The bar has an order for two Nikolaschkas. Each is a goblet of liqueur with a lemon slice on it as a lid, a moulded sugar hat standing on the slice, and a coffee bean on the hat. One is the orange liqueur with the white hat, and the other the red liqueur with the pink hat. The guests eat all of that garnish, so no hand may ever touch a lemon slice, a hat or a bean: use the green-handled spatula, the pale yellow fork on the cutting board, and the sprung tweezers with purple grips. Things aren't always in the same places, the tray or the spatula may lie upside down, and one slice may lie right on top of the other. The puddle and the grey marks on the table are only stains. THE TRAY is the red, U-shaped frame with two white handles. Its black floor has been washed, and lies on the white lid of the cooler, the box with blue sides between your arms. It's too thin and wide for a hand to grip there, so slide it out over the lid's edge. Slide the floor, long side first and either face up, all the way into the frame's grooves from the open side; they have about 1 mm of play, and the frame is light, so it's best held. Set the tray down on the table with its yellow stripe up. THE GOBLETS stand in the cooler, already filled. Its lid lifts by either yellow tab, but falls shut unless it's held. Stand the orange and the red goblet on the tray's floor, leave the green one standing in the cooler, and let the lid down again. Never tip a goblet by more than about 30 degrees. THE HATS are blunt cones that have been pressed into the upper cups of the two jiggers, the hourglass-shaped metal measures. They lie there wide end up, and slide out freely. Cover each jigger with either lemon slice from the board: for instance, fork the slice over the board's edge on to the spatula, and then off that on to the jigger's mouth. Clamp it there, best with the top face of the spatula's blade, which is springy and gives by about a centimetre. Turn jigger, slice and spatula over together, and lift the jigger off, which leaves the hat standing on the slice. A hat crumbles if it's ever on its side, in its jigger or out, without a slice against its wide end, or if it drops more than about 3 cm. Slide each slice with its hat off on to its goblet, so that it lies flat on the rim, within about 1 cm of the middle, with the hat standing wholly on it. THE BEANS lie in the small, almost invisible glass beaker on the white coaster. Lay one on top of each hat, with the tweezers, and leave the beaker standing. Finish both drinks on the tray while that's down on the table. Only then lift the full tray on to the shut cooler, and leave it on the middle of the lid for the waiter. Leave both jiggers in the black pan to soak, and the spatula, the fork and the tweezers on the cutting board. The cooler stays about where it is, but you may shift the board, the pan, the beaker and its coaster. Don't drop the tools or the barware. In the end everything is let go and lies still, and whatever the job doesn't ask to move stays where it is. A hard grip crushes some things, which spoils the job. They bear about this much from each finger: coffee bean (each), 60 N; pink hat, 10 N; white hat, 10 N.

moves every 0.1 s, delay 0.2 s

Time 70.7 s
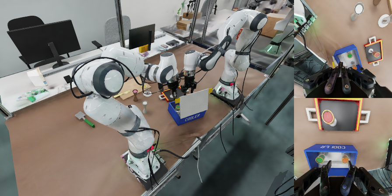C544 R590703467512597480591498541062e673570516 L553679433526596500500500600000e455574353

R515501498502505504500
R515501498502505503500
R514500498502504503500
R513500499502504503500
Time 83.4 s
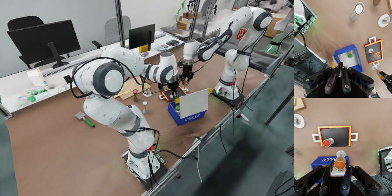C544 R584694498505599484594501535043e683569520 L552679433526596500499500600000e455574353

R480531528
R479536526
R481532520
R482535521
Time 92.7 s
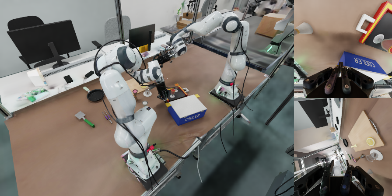C544 R509675542410528468537590476045e650579533 L542714458534587465573498568000e461588402

R500493501 L504519493498502500500
R501495499 L504515494498502500500
R501496498 L504512494498502500500
R501496497 L503510494498502500500
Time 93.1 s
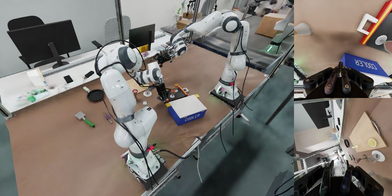C544 R509674543409526469534591476045e650579533 L542717458534587465573499568000e461589403

R501496498 L503510494498502500500
R501496498 L503510494498502500500
R501496498 L503510494498502500500
R501496498 L503510494498502500500
R501496497 L503509495498502500500
R501496498 L502507496
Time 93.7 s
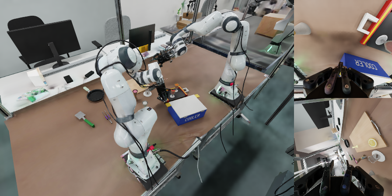C544 R508674543409526469534591476045e650579533 L542718457533587465574499568000e462589404

R502496498 L501503498
R502497499
R502497500
R502497500
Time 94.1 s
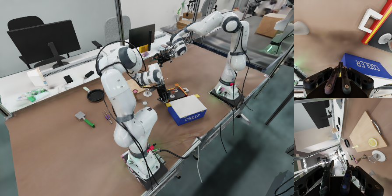C544 R508673543409526469534591476045e650579533 L543720456534587463574499567000e461590405

R502497499
R502497499
R502497499
R502497499
R502497499
R502498499
R502499499
R503500500
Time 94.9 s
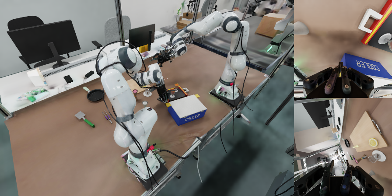C544 R508673543409526469534591476045e650579533 L543720456533587463575499567000e461590405

R503501500
R503501500
R503501499 L500503500
R503501499 L500507500
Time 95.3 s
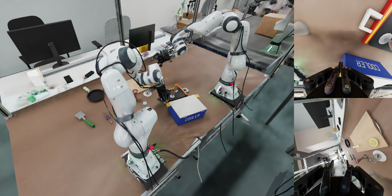C544 R508672543409526469534591476045e650579533 L543720456533587463575500566000e461591405

R503501499 L498508506
R503501499 L496509512
R503501499 L493504524
R503501499 L491498532
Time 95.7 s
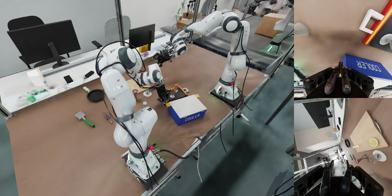C544 R508672543409526469534591476045e650579533 L541721457533587463575500566000e461592406

R503501500 L493482527
R503501500 L497468520
R502501500 L500471510
L501463505
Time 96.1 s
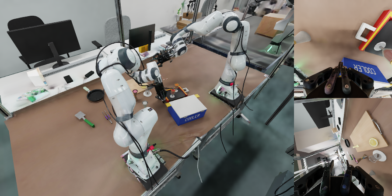C544 R508672543409526469534591476045e651579533 L538719465533587463574501567000e460593408

L500457501
L497449501
L496459499
L495458499e520471474
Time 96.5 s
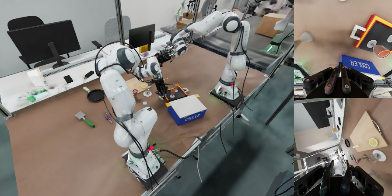C544 R509672543409526469534591476045e651579533 L540709468534586462575499566000e460592406

L496456499e522471473
L497464498
L482472499502500501540
L468481499502499501540
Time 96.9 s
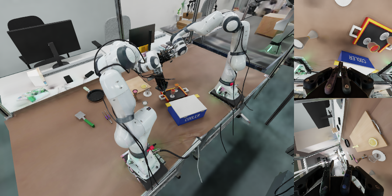C544 R509673542409526469534591476045e651579533 L539697469534586462574501567000e461587401

L470488497501499500539
L464489497501499499527
L462490497501499499515
L459489497
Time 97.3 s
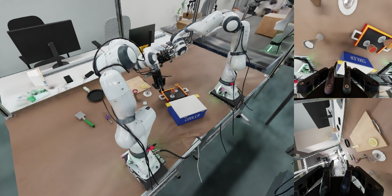C544 R509672542409526469534591476045e651579533 L530694471533587463573502568037e461584397

L469490496
L468488497
L466487497502500500500
L460486498e515483479
